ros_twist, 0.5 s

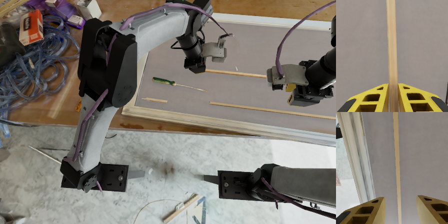R 251 -330 127, -1 1 -100, 100 -10 -1, 32. L 396 -94 42, -5 -43 -90, -100 8 1, 9. Camera 27 -8 545, 35 6 -93, 5 -100 -4

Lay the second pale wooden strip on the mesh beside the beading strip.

right_twist: {linear: {x: 0.000, y: 0.000, z: 0.000}, angular: {x: 0.00, y: 0.00, z: 0.00}}
right_gripper: {position: 0.032}
left_twist: {linear: {x: 0.000, y: 0.001, z: -0.029}, angular: {x: 0.01, y: 0.00, z: 0.00}}
left_gripper: {position: 0.000}
